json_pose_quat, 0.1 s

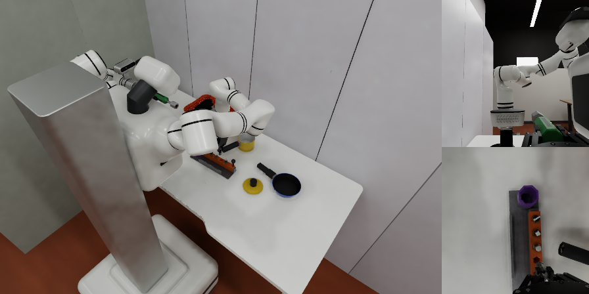R 300 -71 106, -1 3 -100, 100 3 -1, 11. L 217 195 324, 1 -99 11, -100 -1 -1, 28. Camera -392 -618 1027, 55 43 -72, 62 -79 0
{"right": {"position": [0.300, -0.071, 0.106], "rotation": [0.015, -0.697, -0.717, -0.008], "gripper": 0.011}, "left": {"position": [0.217, 0.195, 0.324], "rotation": [0.522, 0.473, -0.472, 0.530], "gripper": 0.028}}

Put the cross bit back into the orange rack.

{"right": {"position": [0.302, -0.071, 0.100], "rotation": [0.006, -0.694, -0.720, -0.003], "gripper": 0.000}, "left": {"rotation": [0.523, 0.473, -0.471, 0.530], "gripper": 0.001}}
